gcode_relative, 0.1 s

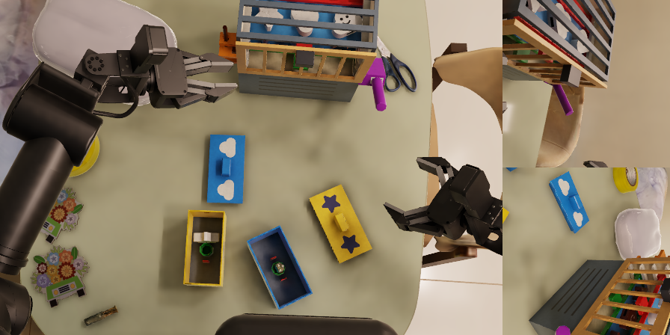R 367 -194 201, 46 68 -57, 83 -56 0, 88. L 514 107 265, 21 -90 -38, -97 -23 1, 30. Camera 163 45 1168, 22 1 -97, 5 -100 0

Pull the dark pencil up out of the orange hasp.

T1 G91 G1 X-0.6 Y0.5 Z-0.2 A0.3 B0.2 C-0.1 S88.1
T2 G91 G1 X8.4 Y5.7 Z0.7 A-1.0 B-0.4 C-0.7 S30.2
